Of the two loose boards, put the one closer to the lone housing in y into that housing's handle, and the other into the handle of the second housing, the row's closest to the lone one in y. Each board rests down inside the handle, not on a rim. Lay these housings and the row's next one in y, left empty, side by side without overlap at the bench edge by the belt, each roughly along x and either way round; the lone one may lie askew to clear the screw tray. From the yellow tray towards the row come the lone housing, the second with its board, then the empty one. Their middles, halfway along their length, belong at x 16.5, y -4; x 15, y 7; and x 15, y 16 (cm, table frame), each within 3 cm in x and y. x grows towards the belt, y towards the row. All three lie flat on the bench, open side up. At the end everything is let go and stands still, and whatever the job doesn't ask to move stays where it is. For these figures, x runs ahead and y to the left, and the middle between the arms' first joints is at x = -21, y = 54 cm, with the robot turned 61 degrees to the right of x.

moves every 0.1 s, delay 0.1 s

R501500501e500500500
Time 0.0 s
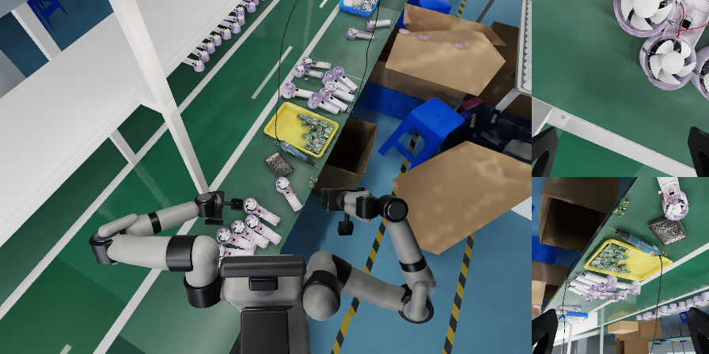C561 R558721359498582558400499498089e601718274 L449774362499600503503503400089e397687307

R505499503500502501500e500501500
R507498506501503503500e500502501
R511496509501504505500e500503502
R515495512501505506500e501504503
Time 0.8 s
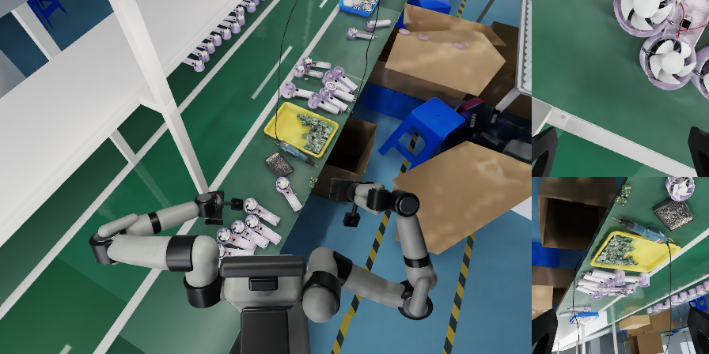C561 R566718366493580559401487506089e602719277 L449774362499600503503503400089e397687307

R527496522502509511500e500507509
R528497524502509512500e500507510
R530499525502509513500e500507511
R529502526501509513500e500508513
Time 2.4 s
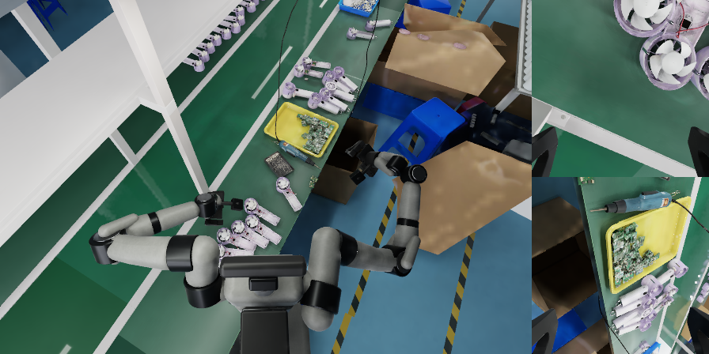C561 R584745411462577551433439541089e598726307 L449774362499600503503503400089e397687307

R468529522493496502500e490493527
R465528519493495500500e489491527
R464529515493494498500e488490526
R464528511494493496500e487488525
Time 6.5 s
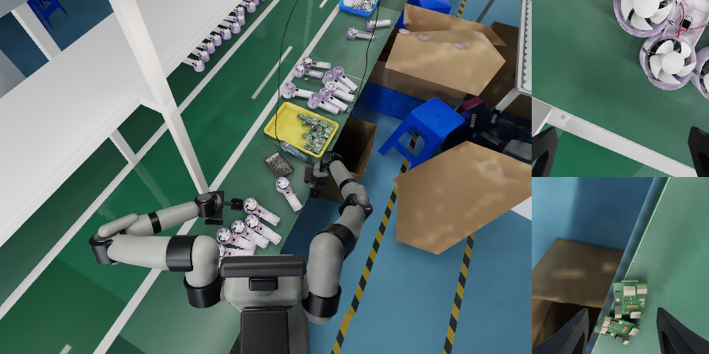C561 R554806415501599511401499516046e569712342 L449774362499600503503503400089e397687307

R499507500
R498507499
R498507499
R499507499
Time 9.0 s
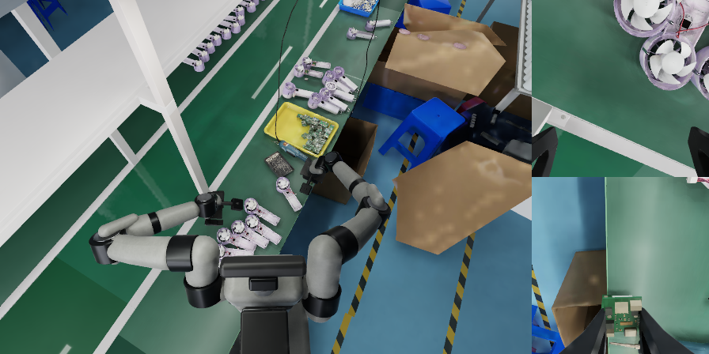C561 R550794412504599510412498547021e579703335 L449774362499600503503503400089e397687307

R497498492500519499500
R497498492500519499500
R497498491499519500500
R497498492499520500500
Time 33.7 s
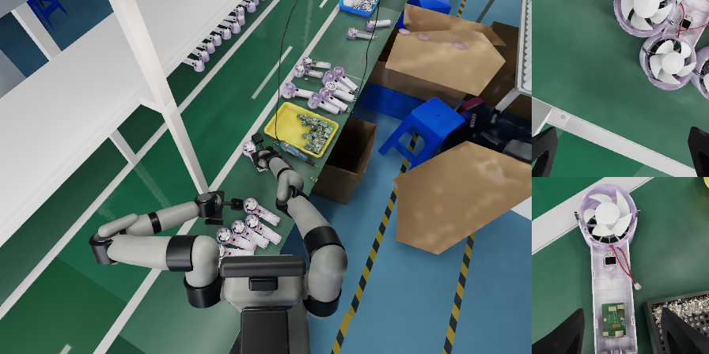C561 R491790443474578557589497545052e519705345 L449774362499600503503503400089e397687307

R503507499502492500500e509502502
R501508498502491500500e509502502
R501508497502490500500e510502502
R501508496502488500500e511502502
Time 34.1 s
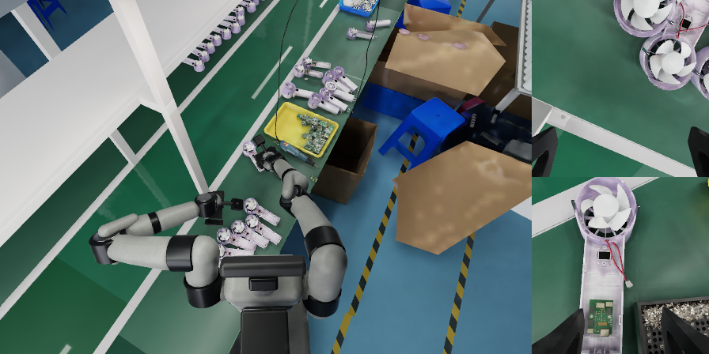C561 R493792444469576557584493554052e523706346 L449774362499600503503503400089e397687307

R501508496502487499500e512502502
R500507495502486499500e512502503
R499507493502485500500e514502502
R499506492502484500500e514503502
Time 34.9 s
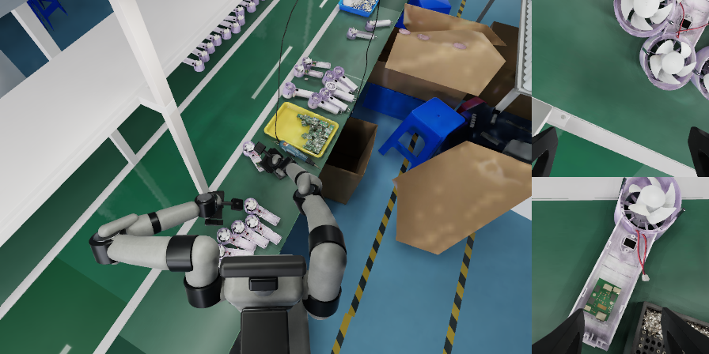C561 R494795441451573548554482582052e533707348 L449774362499600503503503400089e397687307

R500502487503480498500e517502501
R501501486503480497500e517501500
R502501484502480496500e517501500
R504501484502479496500e518501499
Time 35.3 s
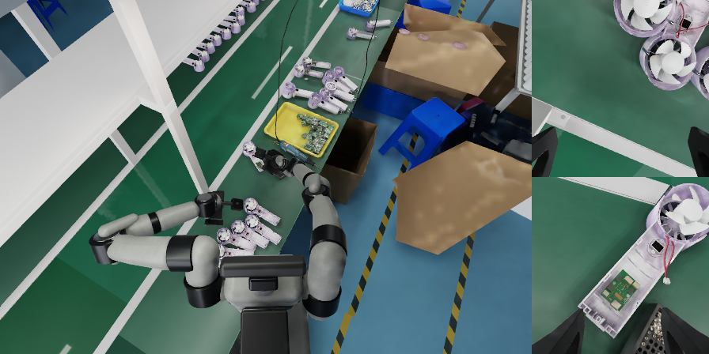C561 R494795436443573537529475592052e540707349 L449774362499600503503503400089e397687307

R507500484503479495500e518501499
R511502482503480494500e518500498
R513502482503480493500e518500498
R516500485503480492500e518500498
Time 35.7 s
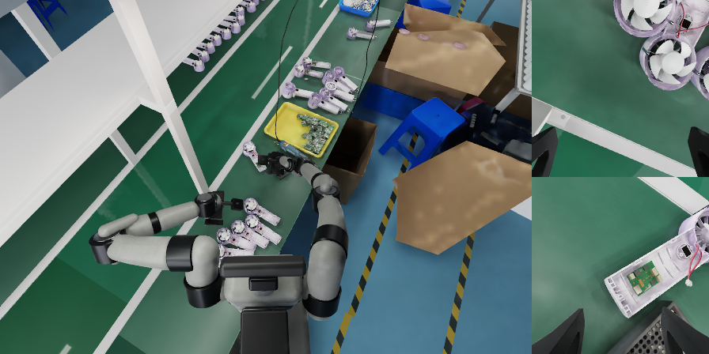C561 R498795431441576525499468595052e547707348 L449774362499600503503503400089e397687307

R520501485502480491500e518500497
R523502485502481490500e517500497
R527504485502482488500e517499496
R530503487502483487500e517498496
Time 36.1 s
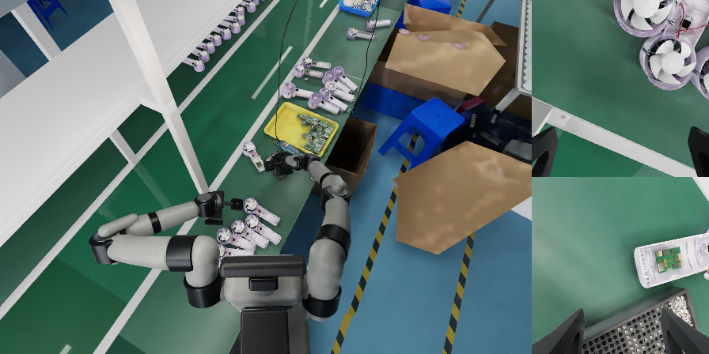C561 R506795426447583515469465588052e554707347 L449774362499600503503503400089e397687307

R532502489502484487500e516498496
R535502491502485486500e515498496
R537502492502486486500e515499495
R538501493501487486500e514499495
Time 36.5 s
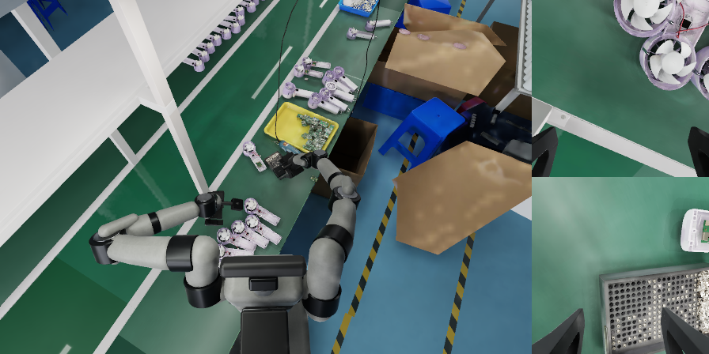C561 R520795424461592509444468577052e560706346 L449774362499600503503503400089e397687307

R540500494501488485500e513498495
R540500495501490485500e513497495
R538499495501491486500e512498495
R537498496500492486500e511498496
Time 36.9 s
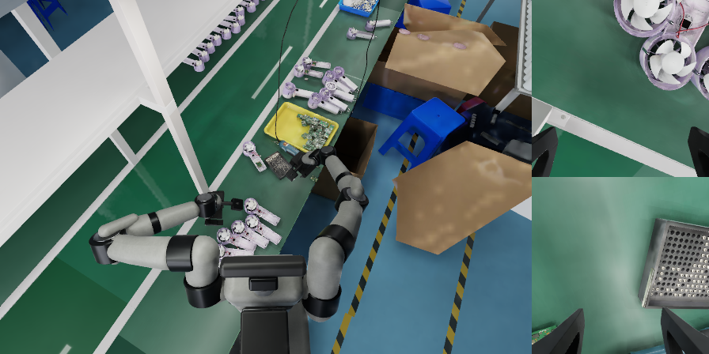C561 R536794423479597509428479566052e565705344 L449774362499600503503503400089e397687307

R535497497500493487500e509499496
R532496498500494488500e508499497
R528497497500495489500e507499497
R524497498499496491500e505499497
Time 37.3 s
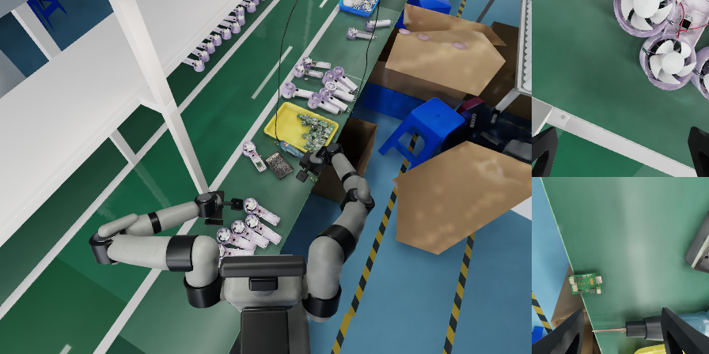C561 R549792424496599510420491559052e569705343 L449774362499600503503503400089e397687307

R519497498499496492500e504500498
R514498498499498494500e503499498
R509500497499499496500e502500499
R504501497e501500499
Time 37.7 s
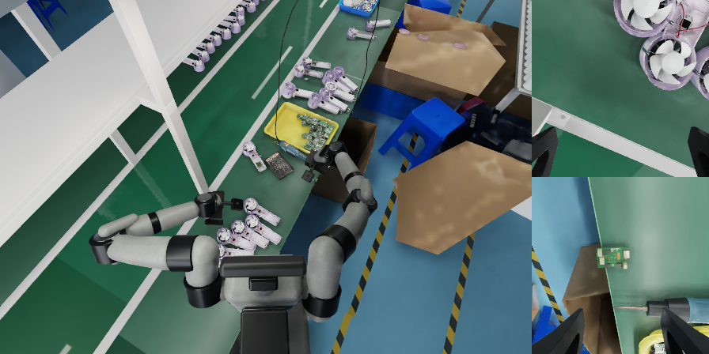C561 R556791424504599511417497556052e570704342 L449774362499600503503503400089e397687307

R502501497
R501502497
R501502497
R501501497
R501501497
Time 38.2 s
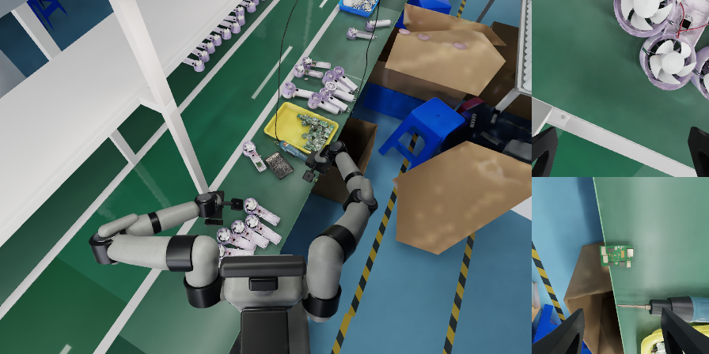C561 R557791424504599511417498556052e571704342 L449774362499600503503503400089e397687307

R500501498
hold
hold
hold
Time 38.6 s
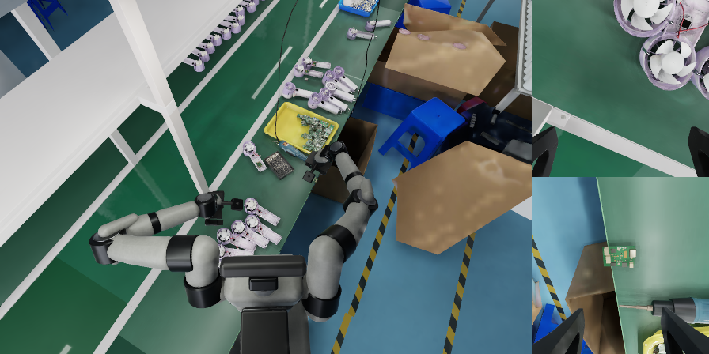C561 R557791423505599510417499556052e571705342 L449774362499600503503503400089e397687307

hold
R500514498
R500526497
R498524497
R496519499500500502506
R497515503501500502506
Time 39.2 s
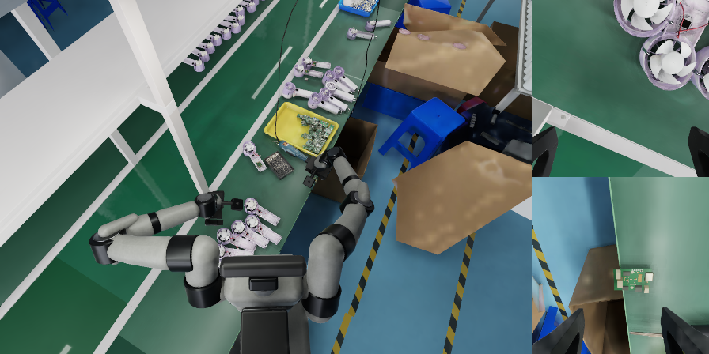C561 R558799421507599508417501555053e569709343 L449774362499600503503503400089e397687307

R497515502
R496516499
R496513500
R497509501
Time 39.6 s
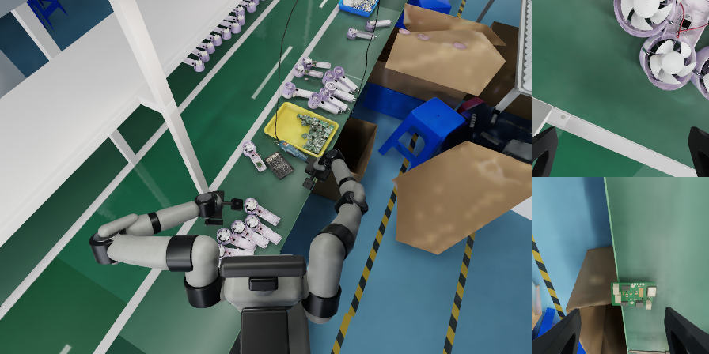C561 R559805422507599509416501555057e566712344 L449774362499600503503503400089e397687307

R496507501
R497507501
R498506501
R498507500
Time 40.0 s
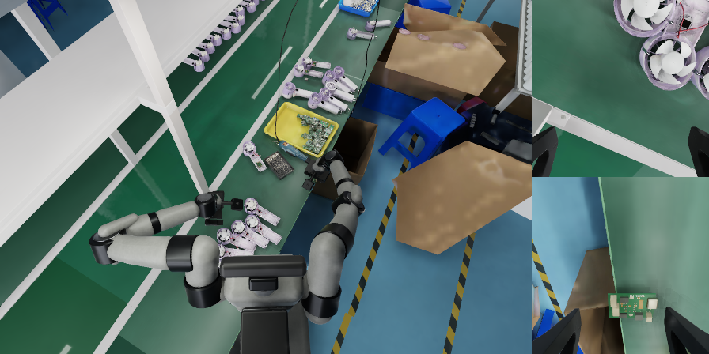C561 R558808422507599509416501555057e564714345 L449774362499600503503503400089e397687307

R497507500
R497504500
R497501501
R498500502
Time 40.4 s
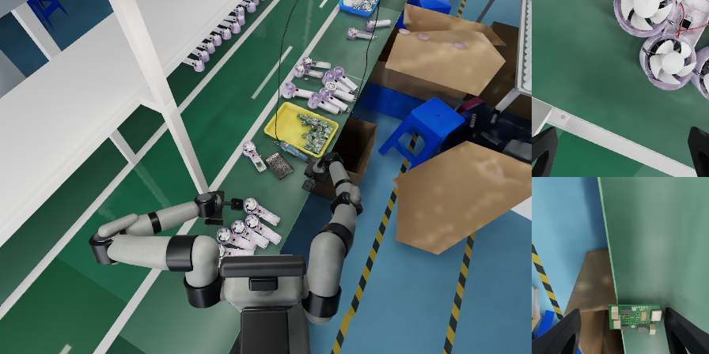C561 R558810422507599509416501555057e563715345 L449774362499600503503503400089e397687307

R498500502
R498500501
hold
hold
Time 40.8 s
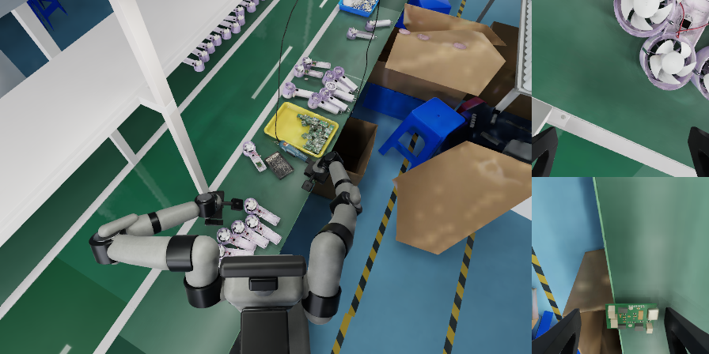C561 R558809422506599509417500555057e563715345 L449774362499600503503503400089e397687307

R497500502
R496500503
R496500503500500500470
R497500500500499500470
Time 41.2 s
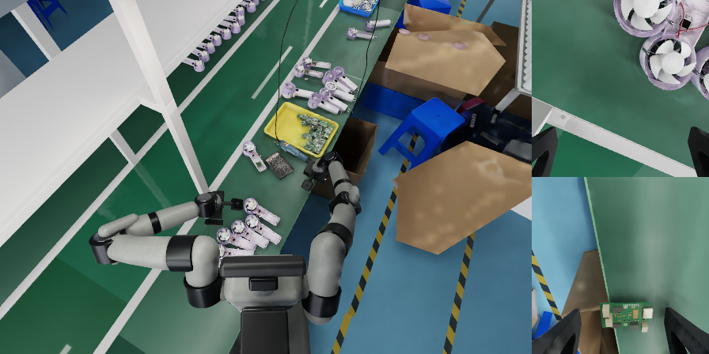C561 R557809423506599510417499555050e562715345 L449774362499600503503503400089e397687307

R500501498500500500483
hold
hold
hold
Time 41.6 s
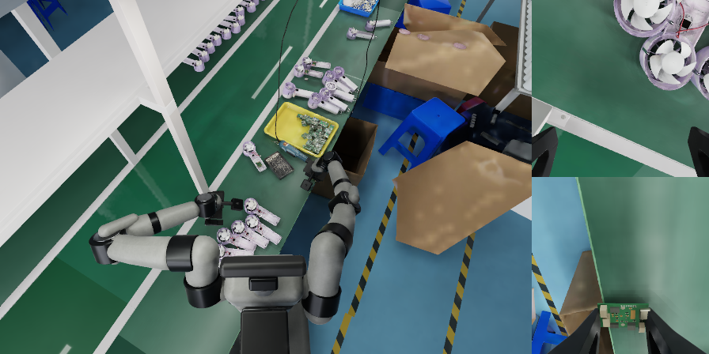C561 R556809423506599510416499555030e562715345 L449774362499600503503503400089e397687307

R501487499500500500507
R502474498
R500458495
R496448492
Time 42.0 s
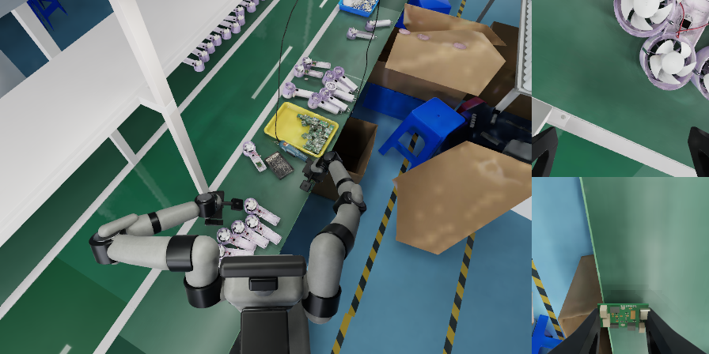C561 R554804420504600509416498554030e566711343 L449774362499600503503503400089e397687307

R489465482
R485485478
R481497473
R489498484
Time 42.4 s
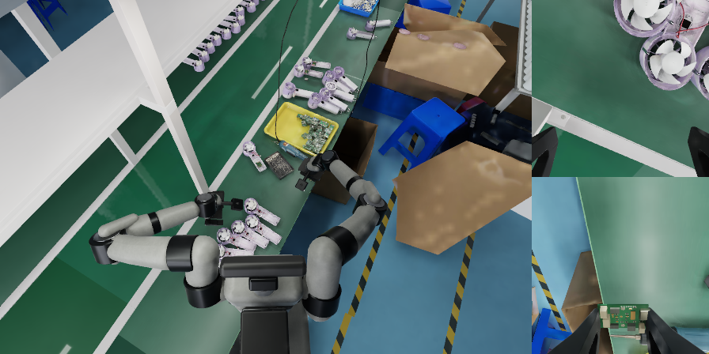C561 R547793413504599511416498554030e577701337 L449774362499600503503503400089e397687307

R489495488
R484494483
R473496474
R484498484
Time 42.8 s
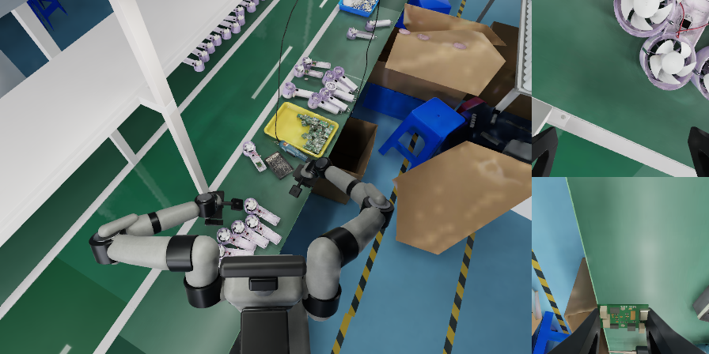C561 R540793406505599511416498555030e580699334 L449774362499600503503503400089e397687307

R487497485
R486496481
R474496473
R483497484
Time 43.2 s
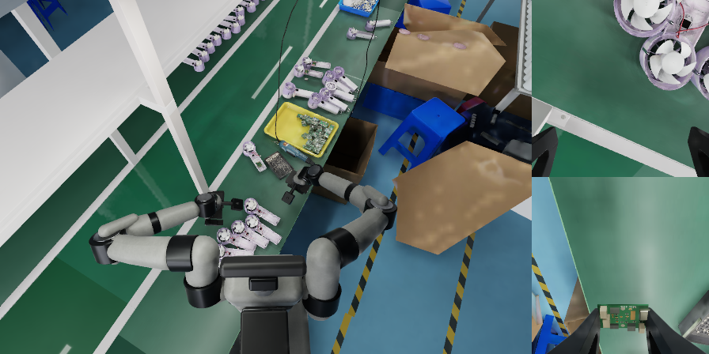C561 R532792398505599511416498555030e581697333 L449774362499600503503503400089e397687307

R485497485
R483496482
R473497473
R484498483
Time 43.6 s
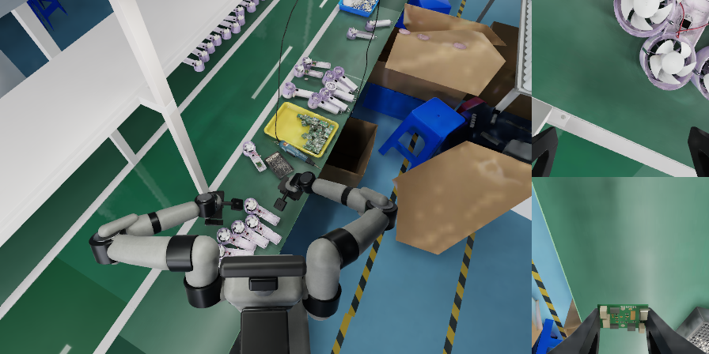C561 R524791390505599511417498555030e582697332 L449774362499600503503503400089e397687307

R484497485
R480497481
R473497473
R482498483
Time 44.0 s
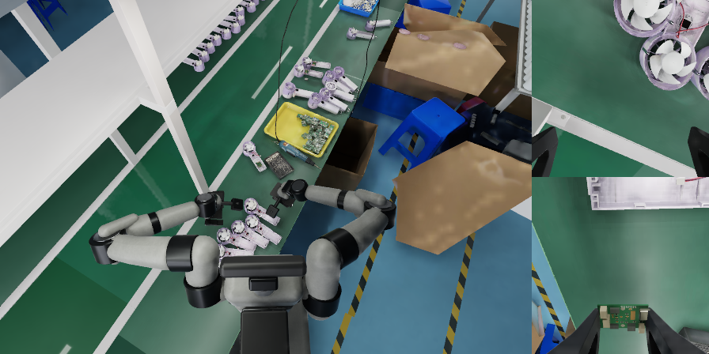C561 R516791382505599510417498556030e581697332 L449774362499600503503503400089e397687307

R486498487
R484498485
R482498481
R483498485
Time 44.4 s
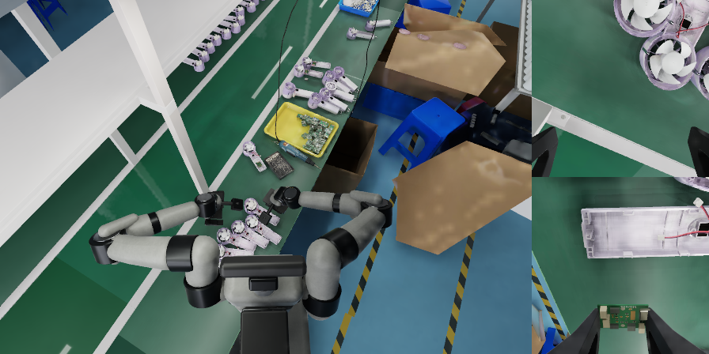C561 R509791375505599510417498556030e579698334 L449774362499600503503503400089e397687307

R491503492
R495508493
R497510494
R497508496
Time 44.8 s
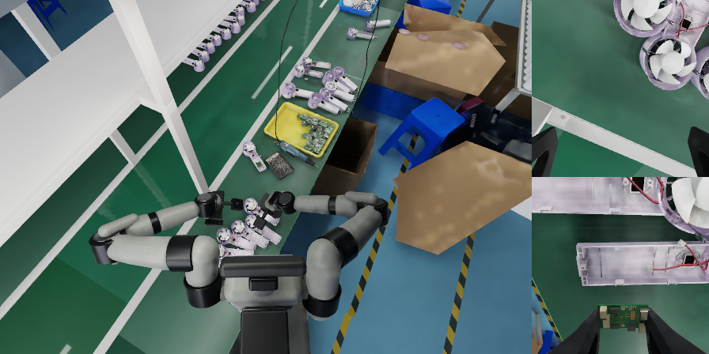C561 R505792372504599510416498555030e577700335 L449774362499600503503503400089e397687307

R498506499
R499505498
R499506498
R499506498
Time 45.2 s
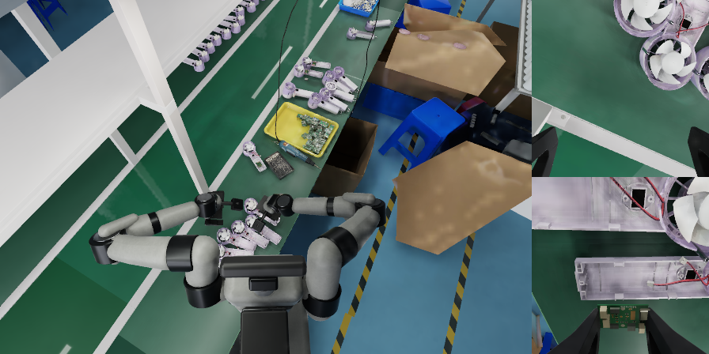C561 R504794370505599509416499555030e577702335 L449774362499600503503503400089e397687307

R499505499
R500503500
hold
hold
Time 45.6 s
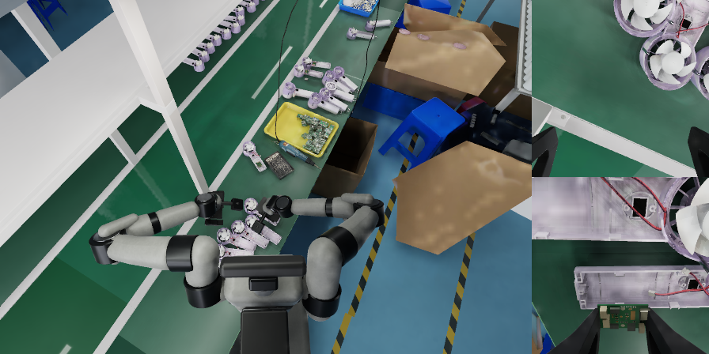C561 R504796370505599509416499555030e576704336 L449774362499600503503503400089e397687307

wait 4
R501506501
R502512501
R501510499
R499508498
R498507500
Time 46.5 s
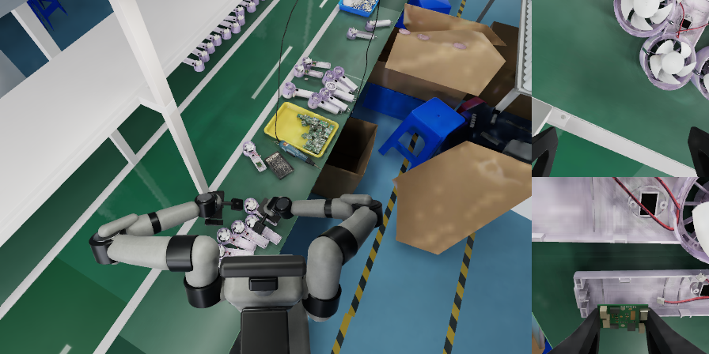C561 R505800370506599509417500556030e575705336 L449774362499600503503503400089e397687307

R499508499
R499507499
R499507499
R499506499
